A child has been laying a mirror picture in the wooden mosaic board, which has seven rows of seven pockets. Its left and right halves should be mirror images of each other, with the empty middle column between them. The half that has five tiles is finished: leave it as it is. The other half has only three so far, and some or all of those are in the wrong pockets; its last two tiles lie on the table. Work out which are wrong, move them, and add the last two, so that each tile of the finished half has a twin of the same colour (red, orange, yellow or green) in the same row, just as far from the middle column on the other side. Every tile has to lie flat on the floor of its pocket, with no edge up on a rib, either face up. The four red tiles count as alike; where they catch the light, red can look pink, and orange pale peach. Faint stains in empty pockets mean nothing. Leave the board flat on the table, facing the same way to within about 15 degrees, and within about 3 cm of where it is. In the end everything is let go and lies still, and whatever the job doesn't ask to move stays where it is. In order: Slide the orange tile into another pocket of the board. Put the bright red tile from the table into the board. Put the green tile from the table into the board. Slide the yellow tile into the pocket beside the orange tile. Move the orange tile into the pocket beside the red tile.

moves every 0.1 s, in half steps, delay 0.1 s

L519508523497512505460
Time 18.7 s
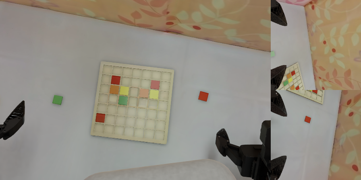C579 R569726271502582557600499498093e562676159 L430694293536557574590499457092e414657165

L535516546496522509460
L536510550498522509460
L545518534498522509460e424504570
L558526526496526511470e426494571
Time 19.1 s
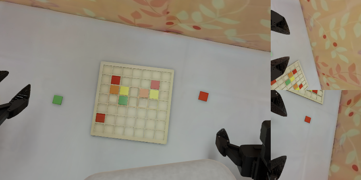C579 R569726271502582557600499498093e562676159 L437697301542561567584503445045e402660177

L556530518494524509480
L556530514496524509492
L561534511496526509500
L556530508496524509500
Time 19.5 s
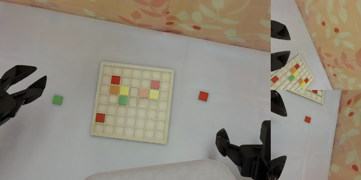C579 R569726271502582557600499498093e562676159 L449704303549567556572506431026e392660190

L556532504496522509500
L562536502496524509500
L557534499494524509500
L555532500494524511500
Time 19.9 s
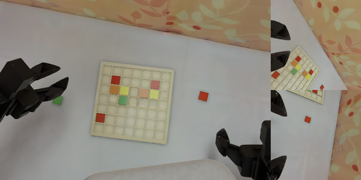C579 R569726271502582557600499498093e562676159 L460710304552572546559508420026e386660205

L561534499496526511500
L557532497496522509500
L554536496496522509500
L558538497496526509500
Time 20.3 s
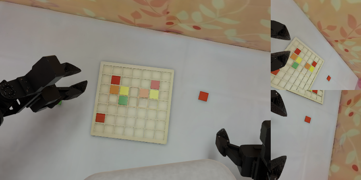C579 R569726271502582557600499498093e562676159 L472717303554577535545509411026e385660221

L552534496496524509500
L552534496496522511500
L560540493494524511500
L557534491496524509500
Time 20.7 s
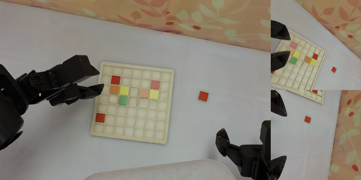C579 R569726271502582557600499498093e562676159 L483724302553582523529508405026e389662236

L555534491496524509500
L557540491494524509500
L553538492496522509500
L553538492496524509500
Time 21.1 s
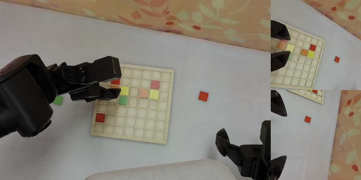C579 R569726271502582557600499498093e562676159 L493732301550586512513506401026e397664248

L553540490496524509500
L547536491496520509500
L529522494497512505500
L522520498499510504500
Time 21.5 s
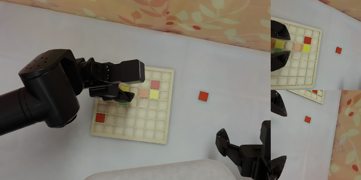C579 R569726271502582557600499498093e562676159 L502738299547588502499503400026e405666257

L518524499499512504500
L519524494499512504500
L512520498499508504500
L514516497498506502500
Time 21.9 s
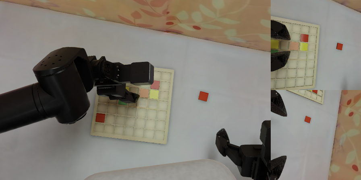C579 R569726271502582557600499498093e562676159 L505743298544590498492502400026e408666260

L510512500498506502500
L508510498
L508508500500504502500
L508510498
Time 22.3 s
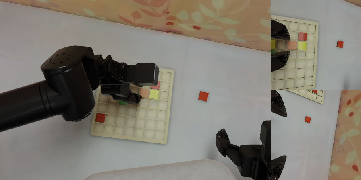C579 R569726271502582557600499498093e562676159 L506745298543590496489501401026e411666262

L508508500500504502500
L506508499498504502500
L506504501
hold
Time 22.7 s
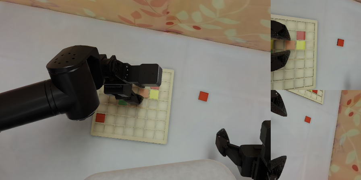C579 R569726271502582557600499498093e562676159 L507746298542591495486500401026e413667263

hold
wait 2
L504502499
L506506499502502500500
L506510499
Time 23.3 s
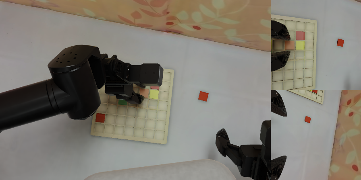C579 R569726271502582557600499498093e562676159 L508746298542591495486501401026e413667263

L504510499
L504508499
L502506500
L500506498
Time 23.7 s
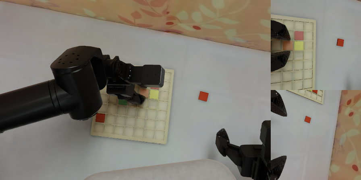C579 R569726271502582557600499498093e562676159 L509748298542591495485501401026e414667263

L500504498
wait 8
L498502500
L498504500
hold
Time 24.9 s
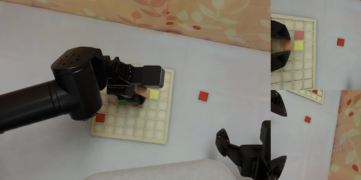C579 R569726271502582557600499498093e562676159 L509749298542591495485501401026e414667263

L500502500
L500504500
L500504500
L500504500
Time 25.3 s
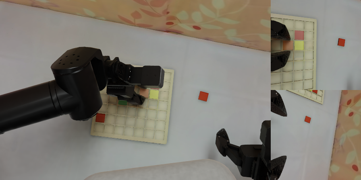C579 R569726271502582557600499498093e562676159 L509749298542591495486501401026e414668263

hold
hold
hold
hold
L500502498
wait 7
L500502498500500500495
L500502498500500500495
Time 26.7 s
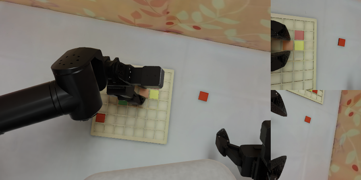C579 R569726271502582557600499498093e562676159 L509749298542591495485502401025e414668262

L498502498500500500495
L498502500500500500495
L498502500500500500495
L496502501500498500495
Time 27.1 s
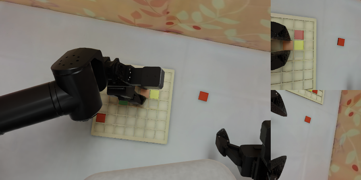C579 R569726271502582557600499498093e562676159 L509749298542590495485502401021e414668262

L496502501500498502495
L496502501500500502495
L496502501500500500495
L496502503500500500508
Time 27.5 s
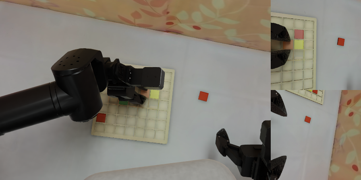C579 R569726271502582557600499498093e562676159 L509749297543590495485502401017e414668262

L496504503
L496502503
L496502503
L496502503
L496502503
L496502503
L496502503
L496502503
L496502503
L496502503500498502516
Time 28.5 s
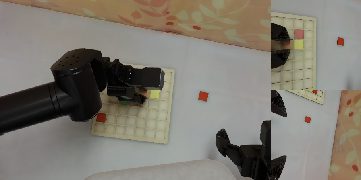C579 R569726271502582557600499498093e562676159 L509749297543590495485502401017e414668262

L496502503500498502516
L496502503500500502513
L496502503500500500505
L496502503
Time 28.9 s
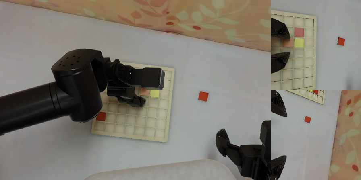C579 R569726271502582557600499498093e562676159 L509750297542591495485502401032e414668262

L496502503
L496502503
L496500503
L496500503
L496502503
L496494503
L496484503
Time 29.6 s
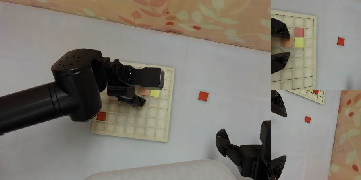C579 R569726271502582557600499498093e562676159 L509750297542590495486502401032e414668262

L498486502
L503490504
L503494504
L505492503
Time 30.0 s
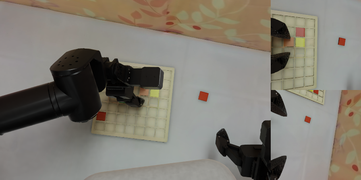C579 R569726271502582557600499498093e562676159 L508749297542591495486501401033e413668262

L505492503
L505492503
L503496504
L502498502
hold
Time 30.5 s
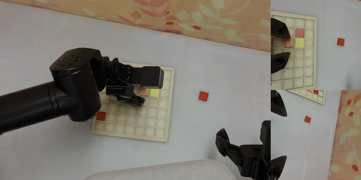C579 R569726271502582557600499498093e562676159 L509748298542591495486502401033e413668262

hold
L502496502500500500493
L502492502500500500493
L502498502500500500494
L502504500
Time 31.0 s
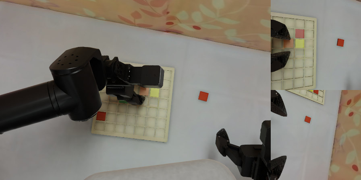C579 R569726271502582557600499498093e562676159 L509747298542591496486502401026e414667262

L502508500
L502510498
L502508498
L501504496
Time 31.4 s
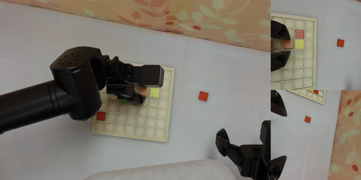C579 R569726271502582557600499498093e562676159 L509748298542591495486502401026e414668262

hold
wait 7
L501500506
L502498510
L502498510
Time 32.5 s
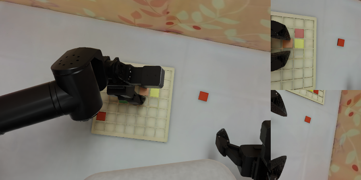C579 R569726271502582557600499498093e562676159 L509749298542591495486501401026e414668262

L501500506
L501502504
hold
hold
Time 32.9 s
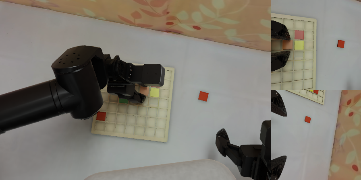C579 R569726271502582557600499498093e562676159 L509749299542591495486502401026e415668263

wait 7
L500502500
hold
L498502500
L500504500
L498506500
L500506498
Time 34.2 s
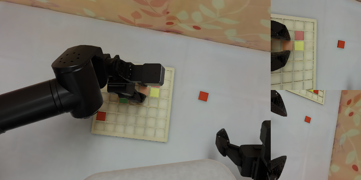C579 R569726271502582557600499498093e562676159 L509749300542591495486502401026e415668263

L500506498
L498504498
L498504498
L498504498
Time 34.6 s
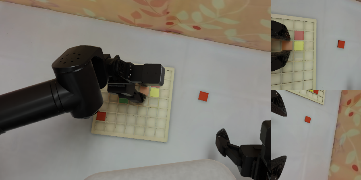C579 R569726271502582557600499498093e562676159 L509749300542591496486502401026e415668263

L498504498
L498504498
L498504498
L498504498
L498504498
L498504498
L498504498
L498504498
L498504498
L498504498
L498504498498500500495
L498504498498500500495
L498504498500498502495
L496504499500498502495
L496504499500500500495
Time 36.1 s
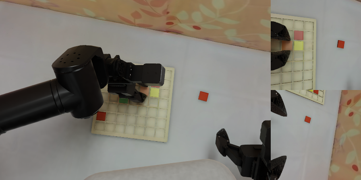C579 R569726271502582557600499498093e562676159 L510749299542591496486502401023e415668263

L496504499500500500495
L496504499498500502508
L496504499
L496504499
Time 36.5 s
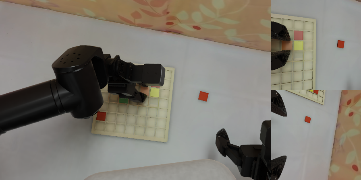C579 R569726271502582557600499498093e562676159 L510749299542590495486502401023e415668263

L496504499
L496504499
L496504499
L496504499
L496504499
L496504499
L496504499
L496504499
L496504499
L496504499
L498500502
L501498504
L501496506
L503492507
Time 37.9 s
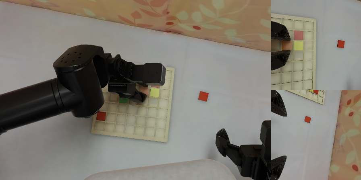C579 R569726271502582557600499498093e562676159 L510749299542591495485501401023e415668263

L503488507
L505484507
L509478506
L509474506
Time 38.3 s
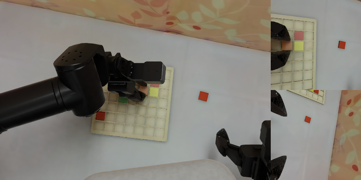C579 R569726271502582557600499498093e562676159 L509748300540591494486500401023e415667264

L501476514
L490478522
L485488527
L487496527
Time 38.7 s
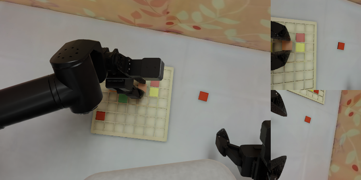C579 R569726271502582557600499498093e562676159 L506747303541591495486501401023e414666264

L488500523
L493498518
L495496515
L498494513
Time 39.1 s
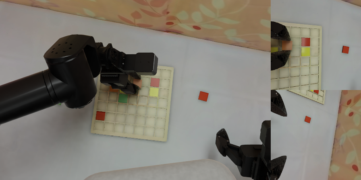C579 R569726271502582557600499498093e562676159 L504748305541591495486500401023e413665265

L498494513
L500494512
L500492512
L504494509
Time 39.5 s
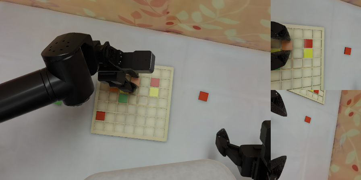C579 R569726271502582557600499498093e562676159 L503749307541591495486500401023e412665265

L505496507
L507496505
L509494502
L509494502
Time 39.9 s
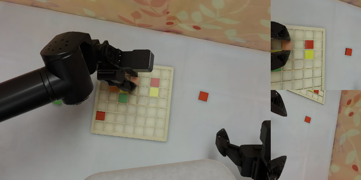C579 R569726271502582557600499498093e562676159 L503749307541591495486501401023e412665265

L509492502
L507492503
L507494503
L507494503
L506494501
L502496502
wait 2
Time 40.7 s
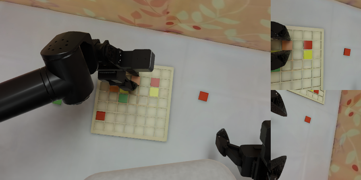C579 R569726271502582557600499498093e562676159 L503748307541591495486501401023e413665265

hold
L498500502500498500500
L497500505500496500500
hold
L500502498
L500504498
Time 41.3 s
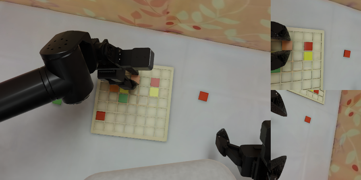C579 R569726271502582557600499498093e562676159 L503748308542591496487501401023e412665264

L500504498
L500504498
L500504500
hold
hold
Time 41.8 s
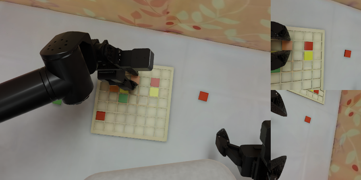C579 R569726271502582557600499498093e562676159 L503749308542591496487501401023e413665264

hold
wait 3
L500502500500500500514
L500502500500500500511
L500500500500500500507
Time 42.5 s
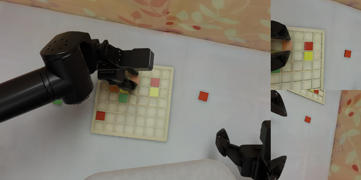C579 R569726271502582557600499498093e562676159 L503749308542591496487501401032e413665264

hold
hold
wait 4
L500492500
L500484500
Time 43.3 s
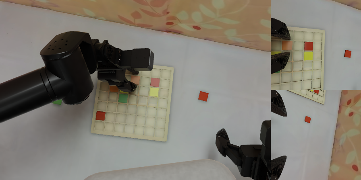C579 R569726271502582557600499498093e562676159 L503749308542591495487501401033e413665264

L498488502
L499494504
hold
hold
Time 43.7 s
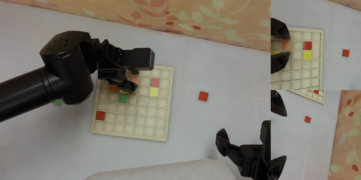C579 R569726271502582557600499498093e561677161 L503747308542591496487501401033e412665264

hold
R484512521496506501460 L479486496498486500500
R467526543492512502460 L462472491500474500500
R459520551495510505460 L464472493500476500500
R461520550494512503467 L461480487500476498500
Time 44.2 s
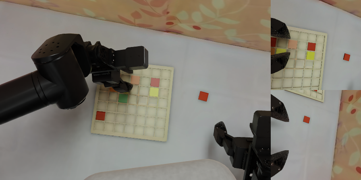C579 R564731278506584554599499490052e556682170 L497742307542591502503501400033e407666259

R463530550490514502482 L451484487500470498500
R460526544491510504490 L453490487500474500500
R476530545488514502500 L455490488500476500500
R473536552489514504500 L448492485500472500500
